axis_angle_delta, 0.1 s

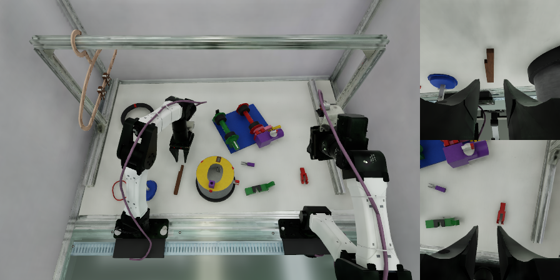R 211 -299 263, 71 9 -70, 11 -99 -1, 26. L 284 164 60, -24 3 -97, -16 -99 1, 31. Camera -167 16 969, 51 3 -86, -1 -100 -4

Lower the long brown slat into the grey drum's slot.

right position: 0.8 -0.2 0.9; rotation: -0.15 -0.97 -0.18 3.2; gripper: 2.6
left position: -0.2 0.0 0.0; rotation: 0.49 0.85 -0.20 0.3
